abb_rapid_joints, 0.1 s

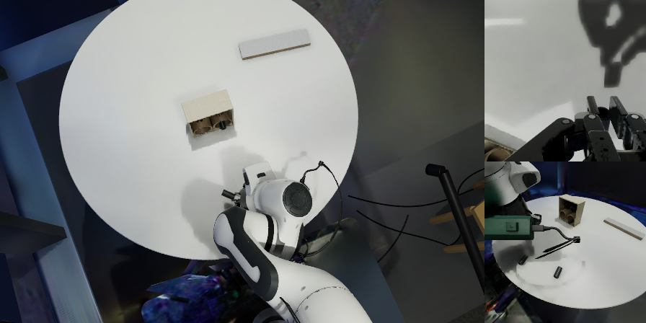R joints 18 -23 -34 -167 21 157 -75, 388 -46 64, 30 27 -92, -67 74 1, 18. Camera 203 19 1212, 23 -10 -97, -38 -92 0
MoveAbsJ [18.3,-22.6,-34.4,-166.9,21.4,157.5,-74.8], vmax, fine, tool0;
g_MoveTo 18.0;

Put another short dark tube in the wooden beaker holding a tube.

MoveAbsJ [21.5,-9.6,-31.5,-158.4,26.6,162.3,-60.7], vmax, fine, tool0;
g_MoveTo 0.2;
